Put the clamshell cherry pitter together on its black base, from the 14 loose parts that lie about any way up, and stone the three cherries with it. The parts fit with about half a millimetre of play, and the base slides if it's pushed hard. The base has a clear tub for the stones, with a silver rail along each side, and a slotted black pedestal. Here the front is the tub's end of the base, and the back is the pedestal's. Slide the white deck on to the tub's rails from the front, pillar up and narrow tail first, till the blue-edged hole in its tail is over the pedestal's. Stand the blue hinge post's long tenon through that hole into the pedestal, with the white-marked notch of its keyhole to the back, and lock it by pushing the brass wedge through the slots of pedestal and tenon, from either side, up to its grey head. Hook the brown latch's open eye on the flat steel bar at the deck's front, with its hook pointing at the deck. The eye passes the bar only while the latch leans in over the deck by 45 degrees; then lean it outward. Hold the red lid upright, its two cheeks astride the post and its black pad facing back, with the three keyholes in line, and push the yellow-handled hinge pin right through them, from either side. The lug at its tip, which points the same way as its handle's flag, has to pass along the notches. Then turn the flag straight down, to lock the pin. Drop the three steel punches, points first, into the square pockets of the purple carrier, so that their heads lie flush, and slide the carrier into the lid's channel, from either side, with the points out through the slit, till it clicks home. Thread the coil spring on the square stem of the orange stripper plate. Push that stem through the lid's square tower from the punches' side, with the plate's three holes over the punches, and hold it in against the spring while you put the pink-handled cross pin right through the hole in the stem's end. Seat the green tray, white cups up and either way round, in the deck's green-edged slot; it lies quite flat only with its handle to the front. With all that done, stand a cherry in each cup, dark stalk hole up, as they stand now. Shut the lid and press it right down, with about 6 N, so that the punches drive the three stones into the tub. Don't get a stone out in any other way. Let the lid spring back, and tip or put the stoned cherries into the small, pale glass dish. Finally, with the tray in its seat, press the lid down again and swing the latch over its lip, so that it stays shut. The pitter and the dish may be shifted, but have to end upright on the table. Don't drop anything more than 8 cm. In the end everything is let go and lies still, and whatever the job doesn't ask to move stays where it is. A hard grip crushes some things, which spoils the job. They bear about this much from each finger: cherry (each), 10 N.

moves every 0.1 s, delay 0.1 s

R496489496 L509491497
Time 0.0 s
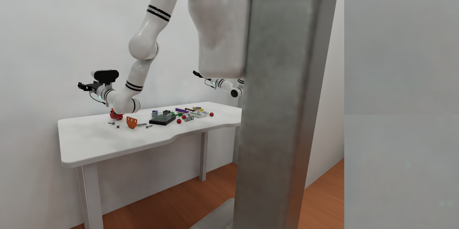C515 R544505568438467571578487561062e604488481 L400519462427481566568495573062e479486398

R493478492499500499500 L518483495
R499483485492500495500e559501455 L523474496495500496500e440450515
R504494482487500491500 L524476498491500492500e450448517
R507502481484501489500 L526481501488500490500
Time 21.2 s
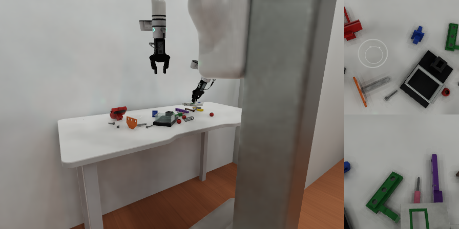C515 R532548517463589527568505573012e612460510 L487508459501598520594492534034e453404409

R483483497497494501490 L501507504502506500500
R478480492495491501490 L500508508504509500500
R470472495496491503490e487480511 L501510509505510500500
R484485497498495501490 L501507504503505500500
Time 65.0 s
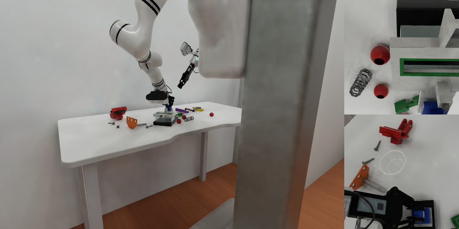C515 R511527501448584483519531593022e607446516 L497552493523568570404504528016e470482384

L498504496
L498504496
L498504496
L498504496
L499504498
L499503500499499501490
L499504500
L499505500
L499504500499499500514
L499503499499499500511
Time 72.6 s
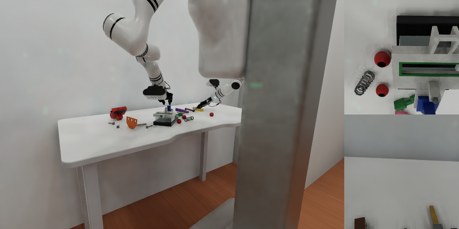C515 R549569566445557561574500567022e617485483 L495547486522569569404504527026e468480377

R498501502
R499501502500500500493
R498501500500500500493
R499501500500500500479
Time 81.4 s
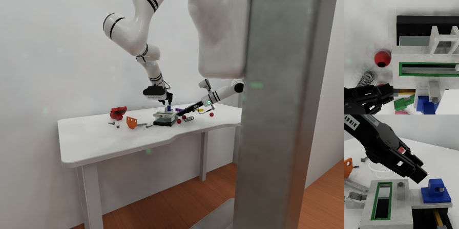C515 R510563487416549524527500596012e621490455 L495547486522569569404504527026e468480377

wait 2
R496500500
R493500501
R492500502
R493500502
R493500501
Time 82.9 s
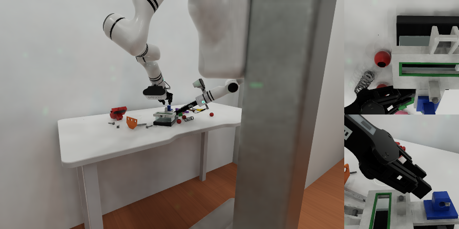C515 R503563489416549524527500596012e616492457 L495547486522569569404504527026e468480377

R498500500
hold
hold
R499500500500500501514
R499500500500500501512
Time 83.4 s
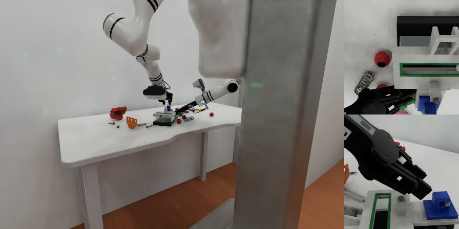C515 R503563490416548524527500596013e615492457 L495547486522569569404504527026e468480377

R499500500500500500509
R501501500
hold
hold
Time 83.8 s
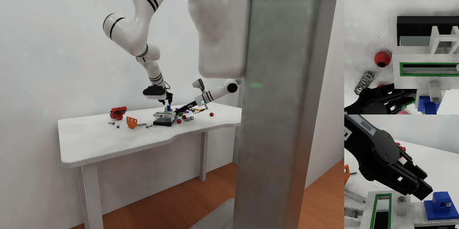C515 R502563489416548524527501596022e616492457 L495547486522569569404504527026e468480377

R504495499
R508491498
R513487497
R516486496
R517485496
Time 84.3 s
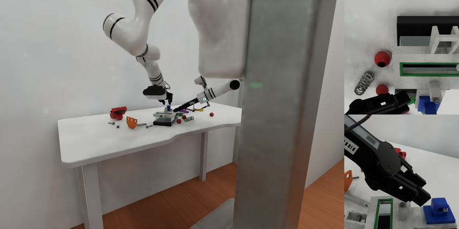C515 R506556488415548524527500596022e621490456 L495547486522569569404504527026e468480377

R517486496
R511493498
R505500499
R502502499
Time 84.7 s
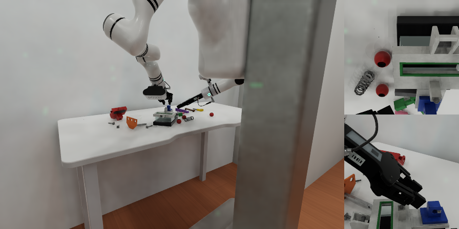C515 R510553488416548524527500596022e626488455 L495547486522569569404504527026e468480377

hold
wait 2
R507502508499502499500
R513503517499503499500
R519505525499505498500
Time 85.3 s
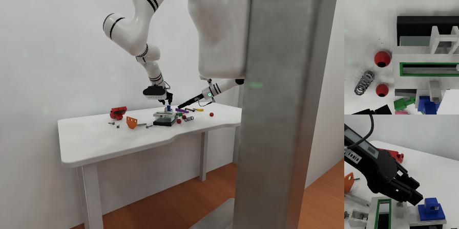C515 R512553489416549525529501596022e627488456 L495547486522569569404504527026e468480377

R521506528499505497500
R518505524500504497500
R518503525500505497500
R520504526499506498500
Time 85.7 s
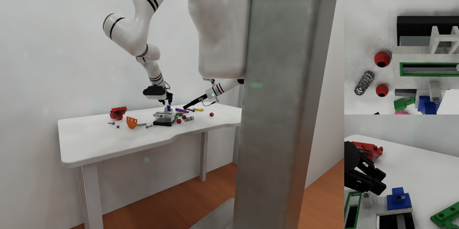C515 R521556501421553530537502593022e631486460 L495547486522569569404504527026e468480377

R520505527499505498500
R521506527499505497500
R521505529500505497500
R520505526500505497500
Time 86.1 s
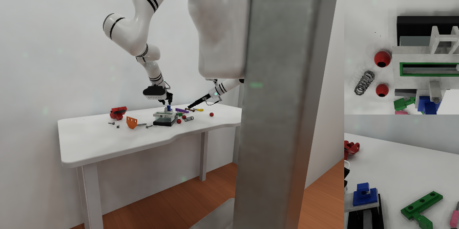C515 R529558512425556536544502590022e633484463 L495547486522569569404504527026e468480377

R521505527500506497500
R522506529499506497500
R521506527499505498500
R518504525500505498500
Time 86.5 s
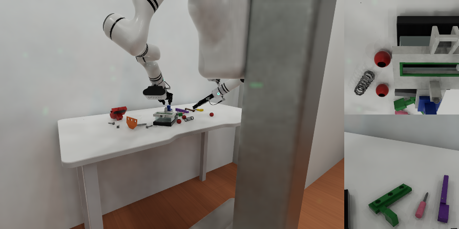C515 R537560521430559540551502586022e635482466 L495547486522569569404504527026e468480377

R516503522500504498500
R513503518500503498500
R511502516501503499500
R507501511
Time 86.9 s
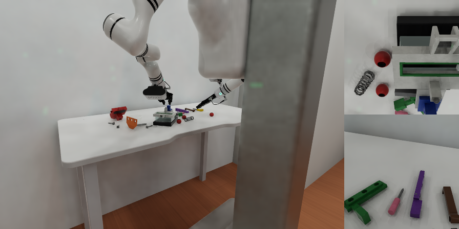C515 R543562529434561544556501583022e636481469 L495547486522569569404504527026e468480377

R506501509500502499500
R505501509
R504500508500502500500
R505501508
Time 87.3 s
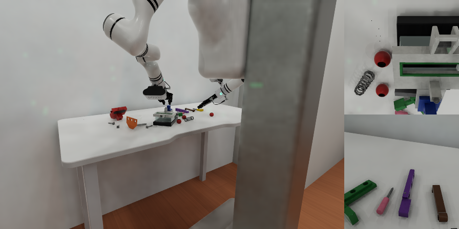C515 R545562532436562545558500582022e636480470 L495547486522569569404504527026e468480377

R504501507
R504501507500501499500
R502500505
R501499503
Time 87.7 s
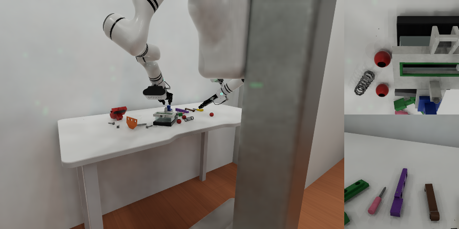C515 R547563535437562546559500581022e636480471 L495547486522569569404504527026e468480377

R500499502
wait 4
R490495509
R480492516
R477496517
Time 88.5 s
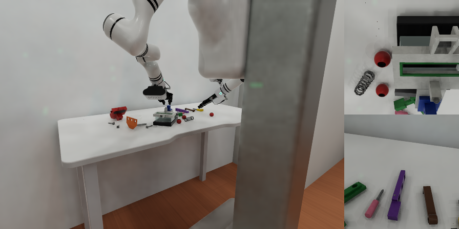C515 R545562537437562546560500580022e634480474 L495547486522569569404504527026e468480377

R480505515
R483510512
R484510509
R490506504
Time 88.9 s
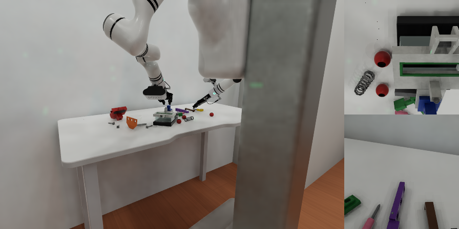C515 R538564543437562547559500580022e628482480 L495547486522569569404504527026e468480377

R491505503
R491506505
R491506505
R493503502
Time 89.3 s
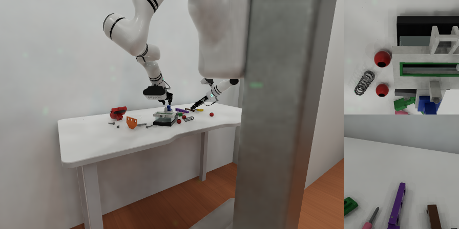C515 R534567546437562547559500580022e623483482 L495547486522569569404504527026e468480377

R495503501
R495504502
R494504503
R494503502
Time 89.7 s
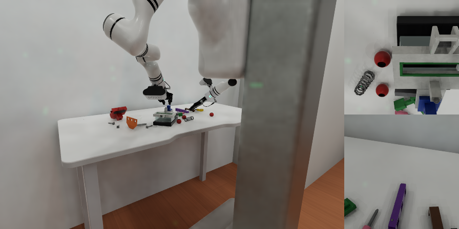C515 R533568547437562547559500580022e620484483 L495547486522569569404504527026e468480377

R496502501
R497502501
R497501501500501500495
R497501500500500500495
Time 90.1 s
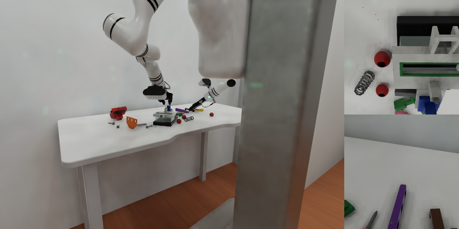C515 R532569548437562547560500580021e618484483 L495547486522569569404504527026e468480377

R498501498500499500484
R499501499500500500487
R500500500500500500492
R500501499500500500492
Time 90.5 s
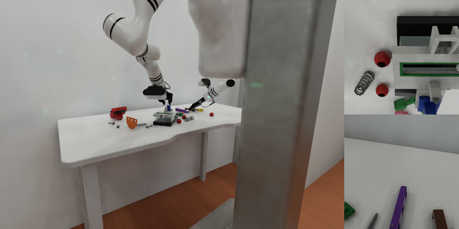C515 R531569548437562547560500580013e618485483 L495547486522569569404504527026e468480377

R500501499500500500492
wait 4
R501491500 L502495500500503502500
R500482500 L504490501500506504500
R497475492502495500490 L506483502500511507500
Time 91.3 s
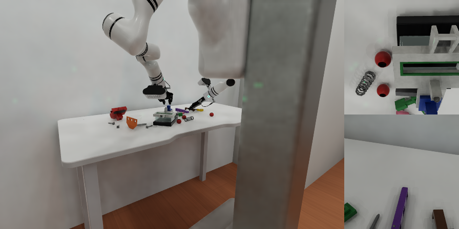C515 R531566547437562547560500580013e620483483 L496545486523569568405501530026e466478378

R496475483503491499490 L507480502500515509500
R496476477504489499490 L507480503500515509500
R495477475505487500490 L506481503500513509500
R496483480504489500490 L505485502500510507500
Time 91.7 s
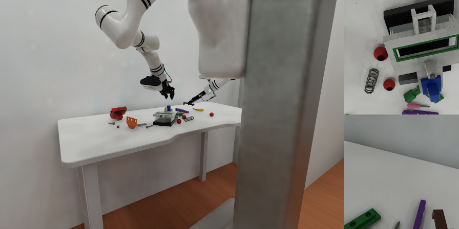C515 R528556538430559539546495589013e628479485 L499538487527573563413490549026e459472384

R496482481505490500490 L505485501500511506500
R493479476506488500490 L506484501500513507500
R494483478505490500490 L504485502501510506500
R495482480505490501490 L505485502501510506500
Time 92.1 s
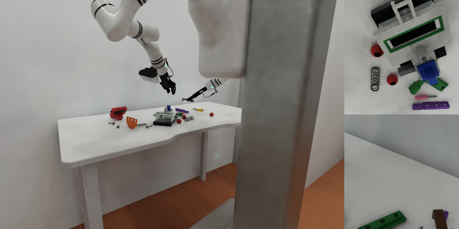C515 R526549530425557533534490594013e632475486 L501532487530575559422484560026e454466390

R493480475506488501490 L506484501500513507500
R494482479505490501490 L505485502501511505500
R494482478505490501490 L504485502501510505500
R493480475506488501490 L505484502501512506500
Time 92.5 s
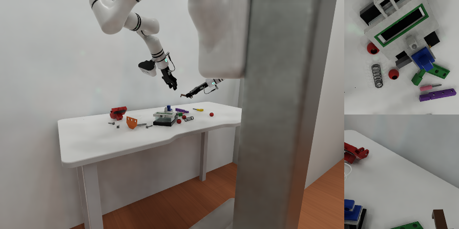C515 R523541520419553525518482597013e636471487 L503526488533577554435477573026e451459396

R493482478505490502490 L504484504501511505500
R494482479506490502490 L503485503501510505500
R493479474507488502490 L504483502501512506500
R494482478506490502490 L504485503501510505500
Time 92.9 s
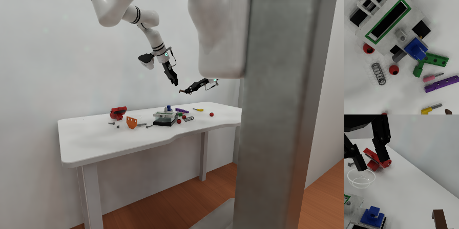C515 R520533510414549516503473596013e638468489 L506519488537579549452471583026e449452401

R494482478506490502490 L504483504502511505500
R492478473507488503490 L506480502502515506500
R492479476506490504490 L507477504502516506500
R494485482505492503490 L507478504502516506500
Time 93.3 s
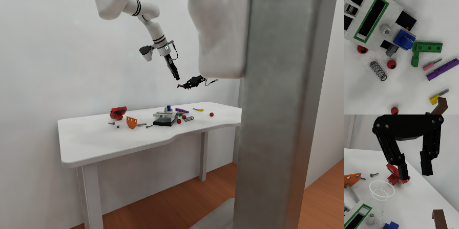C515 R517524500410544508491464593013e640465490 L509512489540581543472466590026e449446407

R498493490503496501490 L505484503502511504500
R499497496 L503490502501506502500
L501493500501505501500
L501493502501504501500
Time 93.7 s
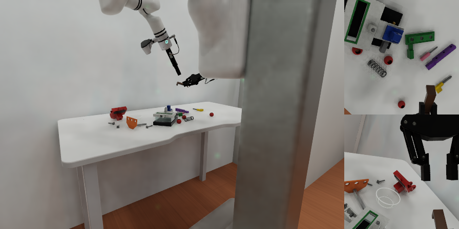C515 R516523498410543506488462592013e640464490 L511507490542581540486463592026e449442411

L500497501
hold
hold
hold
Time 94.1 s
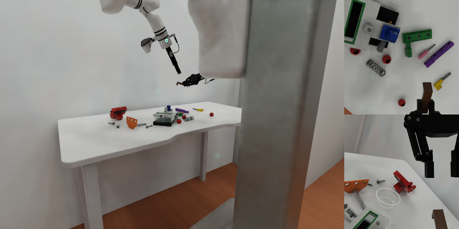C515 R516523498410543506488462592013e640464490 L511506490542582539487462592026e449442412

hold
L496509504
L492518507501500501500
L495524507
L499523508
L505521508
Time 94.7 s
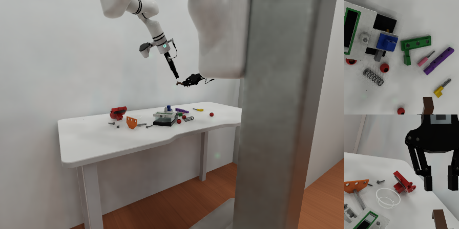C515 R516523498410543506488462592013e640464490 L508514493541582540488461591026e451445412

L508517507
L508510504
L506508504
L506509504
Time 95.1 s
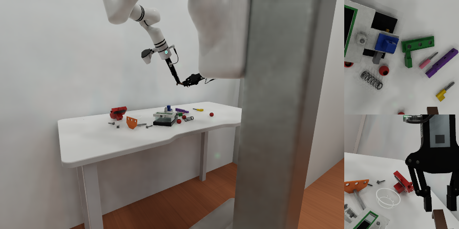C515 R516523498410543506488462592013e640464490 L510519496541582540487462591026e453449415

L506509503
L505508503
L503505502
L503504502
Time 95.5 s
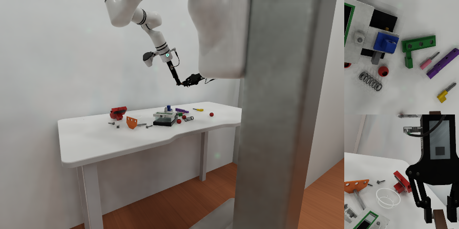C515 R516523498410543506488462592013e640464490 L511522497541582540487462592026e454451416

L504506503
L504505502
L503503501
L502503501
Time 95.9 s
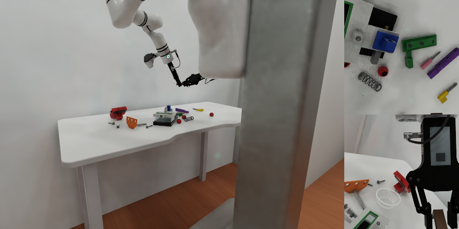C515 R516523498410543506488462592013e640464490 L512523498541582540487462591026e455451417

L502503500500501501492
L502502500500501501492
L501501500500500500482
L501502500500500500486
